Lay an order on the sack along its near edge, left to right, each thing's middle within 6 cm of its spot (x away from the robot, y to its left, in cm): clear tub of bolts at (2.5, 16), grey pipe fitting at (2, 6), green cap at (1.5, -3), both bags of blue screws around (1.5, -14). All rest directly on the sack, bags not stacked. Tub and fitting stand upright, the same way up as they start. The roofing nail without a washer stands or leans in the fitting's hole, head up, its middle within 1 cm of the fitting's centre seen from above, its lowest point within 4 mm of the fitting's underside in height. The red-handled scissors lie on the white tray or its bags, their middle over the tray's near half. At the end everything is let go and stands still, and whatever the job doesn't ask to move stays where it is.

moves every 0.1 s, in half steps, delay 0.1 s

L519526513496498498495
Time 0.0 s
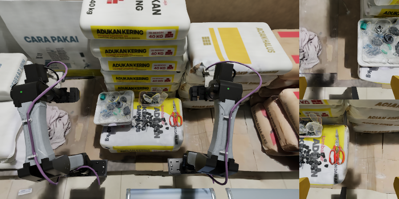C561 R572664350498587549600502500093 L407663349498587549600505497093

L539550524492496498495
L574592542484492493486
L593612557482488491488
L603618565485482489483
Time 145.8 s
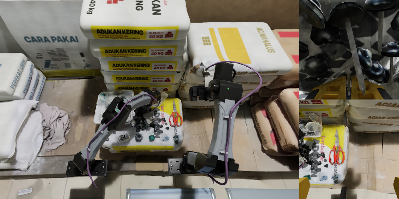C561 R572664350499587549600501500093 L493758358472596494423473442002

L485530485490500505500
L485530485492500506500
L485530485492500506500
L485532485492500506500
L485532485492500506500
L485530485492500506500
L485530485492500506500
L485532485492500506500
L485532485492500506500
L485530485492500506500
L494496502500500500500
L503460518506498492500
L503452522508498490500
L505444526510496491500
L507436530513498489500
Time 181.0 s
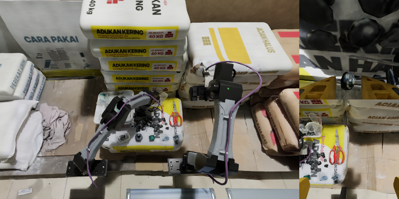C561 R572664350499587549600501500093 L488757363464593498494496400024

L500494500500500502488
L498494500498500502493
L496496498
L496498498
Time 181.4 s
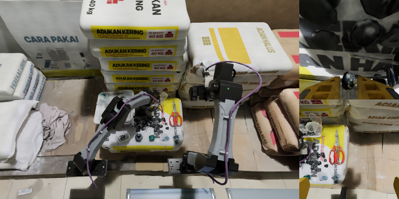C561 R572664350499587549600501500093 L489757363465594499494497400015

L496500496
L496500496498500502494
L496500496498500502494
L496500496498500502494
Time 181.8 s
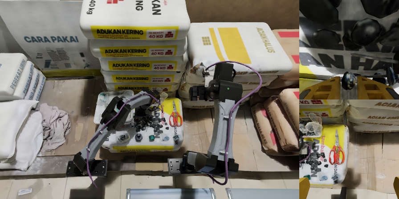C561 R572664350499587549600501500093 L489756363465594499494497400015

L496502496
L496500496
L496502496498500502490
L496500496
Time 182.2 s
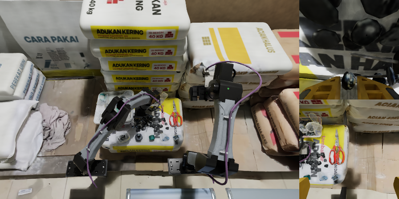C561 R572664350499587549600501500093 L489756363465594499494497400015

L496500496
L496500496
L496500496
L496500496
L496500496
L496502496
L496502496
L498502498
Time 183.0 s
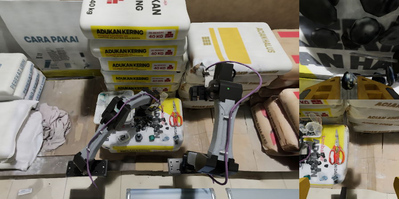C561 R572664350499587549600501500093 L489756363464593498494496400015

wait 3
L512504501502502498490
L526506503506504494490
L532506504508506492490
L536506506508506492490
L538508506510506491490
L538510510510506491490
L533510512510504491490
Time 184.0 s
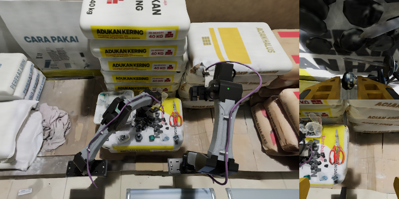C561 R572664350499587549600501500093 L491756361464593500491496400015

L527510513508502490490
L515508515506500492490
L505506514504498496490
L505506512504498496490
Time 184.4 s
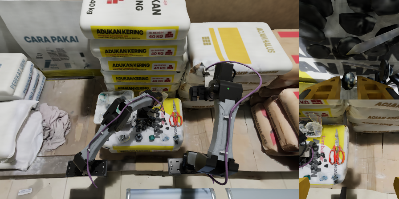C561 R572664350499587549600501500093 L492756361465594501490497401015

L507506510504500496490
L509506510504500496490
L507506510504500496490
L507506510504500496490
L509506510504500496490
L510506508504500496490
L510506508504500496490
L509506510504500496490
L507506510504500496490
L507506510504500496490
L508506508
L508506508504500496490
L508506508504500496490
L508506508504500496490
L507506510504500496490
L508506508504500496490
L508506508
L508506508
L508506508
L508506508
L508506508
L508506508
L508506508
L508506508
L506506506
L504504504
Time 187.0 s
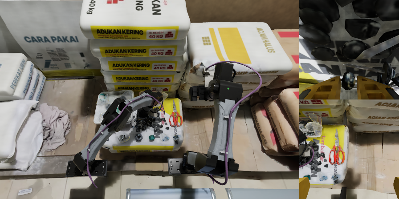C561 R572664350499587549600501500093 L493756362466594502490498401014

L502504502
L502502502
hold
L502502502500500500514
L502502502500500500508
L502502502500500500505
hold
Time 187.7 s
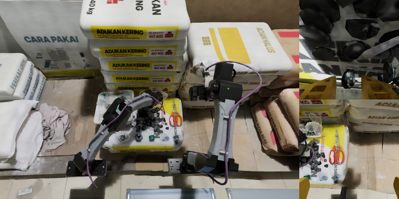C561 R572664350499587549600501500093 L493756362466594502490499401023

hold
hold
hold
L506476506504500496500
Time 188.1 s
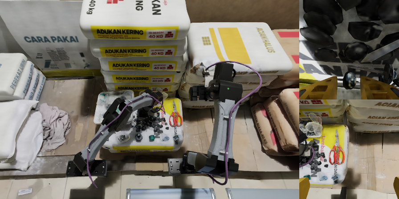C561 R572664350499587549600501500093 L494756362467594502490499401022

L513450513510500491500
L519424519515500485500
L525400525519500481500
L525376513513500477500
L520364499505500476500
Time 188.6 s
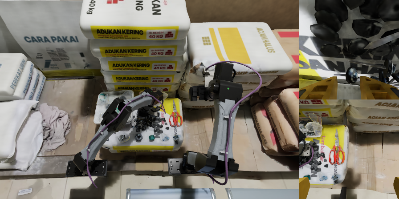C561 R572664350499587549600501500093 L495753363469595505490502401022

R492528498500502500494 L502348462495506472500
R486554495500502498494 L480338427485510471500
R472604491496502498484 L446346385483518471500
R466626496498504498487 L423364360485524473500
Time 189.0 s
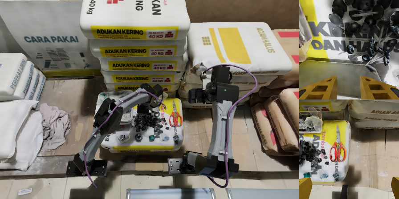C561 R570672348497589545600503501085 L496733359482598506487504401022

R466646502498504498481 L393400357489526475500
R467652510498506500487 L388422374493526474500
R467654516502506498480 L375446402497524476500
R465652520504508498487 L364458423501522478500
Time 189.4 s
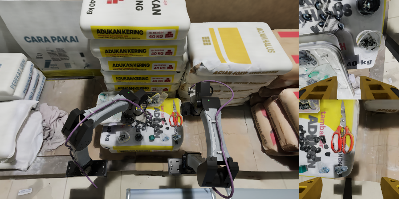C561 R564696344495594535600504503063 L480718339488599500477498403022

R467646524508508498483 L353472435501520482500
R470644533508510498489 L347478438503522484500
R480634545510510498492 L349482438501524488500
R487622553512510499500 L351486433498526490500
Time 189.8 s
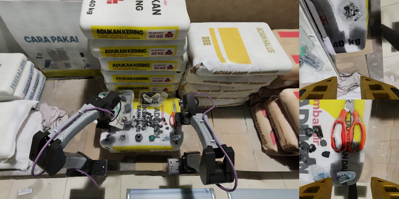C561 R557726342495596527600504503039 L451712328497600502472501404022

R495592562516508499500 L383492434494528494500
R499570562518506499500 L415498436492528496500
R500536550518504497500 L460502450490526496500
R502516534514504497500 L488506459490520494500
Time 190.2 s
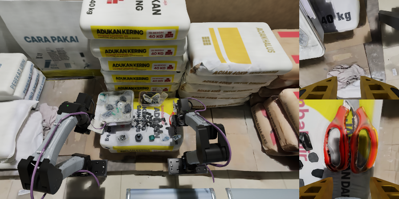C561 R555742347496596528600504501038 L431709323498600504466503406022

R503504520510504497500 L502506466492514494500
R504504508504504496500 L506506468494508494500
R504506500 L505506470494504496500
R504508498 L503506470494500496500
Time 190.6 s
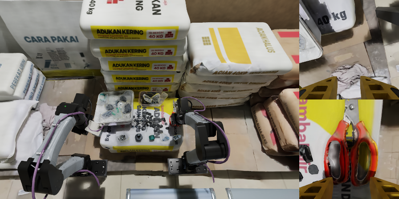C561 R555742350496594533600504501038 L430709321499600503460502409022

R502508498 L503506470494500496500
R502508498 L503506470494500496500
R502508498 L503506470494500496500
R504508498 L503506470494500496500
R504508498 L503506470494500496500
R504508498 L503502474496500496500
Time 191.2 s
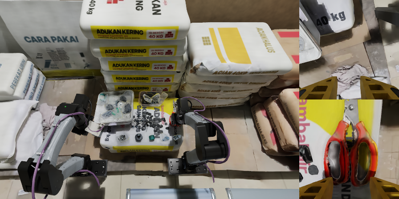C561 R555742350496594533600504501038 L430710321499600502459502409022

R502508496 L503500484
R502508496 L502500492
R502508496 L502502496
R502508496 L500502496
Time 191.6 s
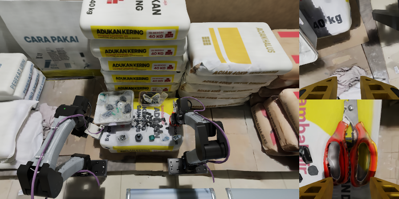C561 R555743350497594533600504500038 L430710318500600501459501409022

R502508496 L500502496
R502508496
R502508496
R502506496
R502504496
R502502496
hold
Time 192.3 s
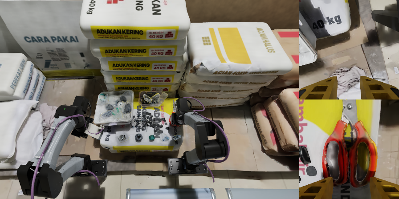C561 R556743350497594533600503500038 L430710318500600501459501409022

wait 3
R493502512502500500500
R487502527506500500500
R488520531506500500500
R494534536510500502500
R500534534508500502500
